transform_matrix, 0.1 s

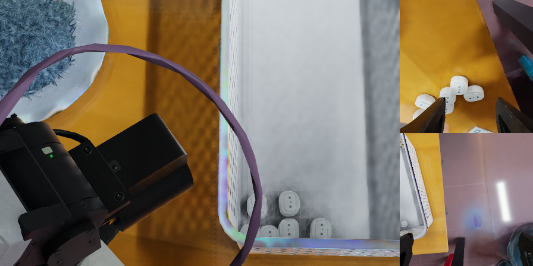R 273 -270 300, 45 1 -89, 2 -100 0, 90. L 133 161 44, 5 19 -98, -93 37 3, 43. Camera 25 -6 770, 33 10 -94, 29 -96 0
right matrix: 0.894 0.023 0.448 0.273 0.021 -1.000 0.009 -0.270 0.448 0.002 -0.894 0.300; gripper: 0.090
left matrix: -0.370 -0.928 0.047 0.133 -0.909 0.372 0.189 0.161 -0.193 0.028 -0.981 0.044; gripper: 0.043

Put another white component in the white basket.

left matrix: -0.400 -0.914 0.072 0.139 -0.896 0.406 0.179 0.157 -0.193 0.007 -0.981 0.044; gripper: 0.044
